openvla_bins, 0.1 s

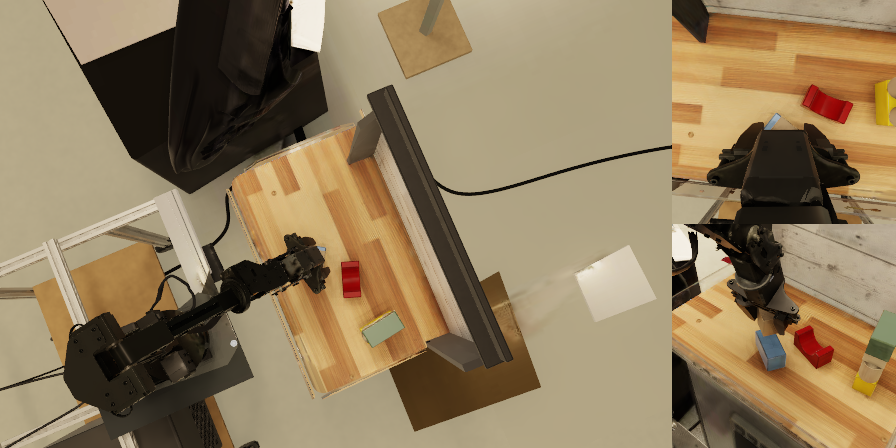R -35 57 1146, 33 -10 94, 49 87 -8, 40. Camera 1220, 0 -9 -100

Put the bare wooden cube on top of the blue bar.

127 129 130 128 128 128 89
